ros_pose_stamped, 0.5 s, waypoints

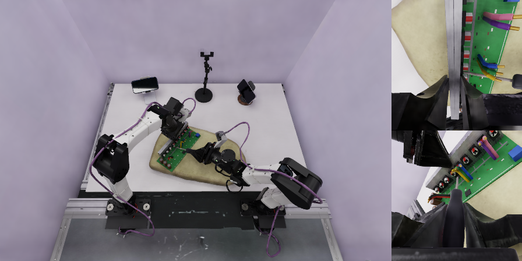R 228 2 123, 65 74 -18, 41 -55 -73, 25. L 309 113 112, 25 -17 -95, -57 -82 0, 16. Camera -157 3 970, 51 0 -86, 0 -100 0
right_pose: {position: {x: 0.2275, y: 0.0022, z: 0.1233}, orientation: {x: -0.770, y: -0.004, z: -0.426, w: 0.476}}
right_gripper: {position: 0.0253}
left_pose: {position: {x: 0.3094, y: 0.1130, z: 0.1122}, orientation: {x: 0.943, y: -0.296, z: 0.146, w: 0.045}}
left_gripper: {position: 0.0163}

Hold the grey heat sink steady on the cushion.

right_pose: {position: {x: 0.2214, y: -0.0063, z: 0.1363}, orientation: {x: -0.769, y: -0.039, z: -0.426, w: 0.476}}
right_gripper: {position: 0.0000}
left_pose: {position: {x: 0.2884, y: 0.1186, z: 0.0918}, orientation: {x: 0.950, y: -0.295, z: 0.094, w: 0.039}}
left_gripper: {position: 0.0000}
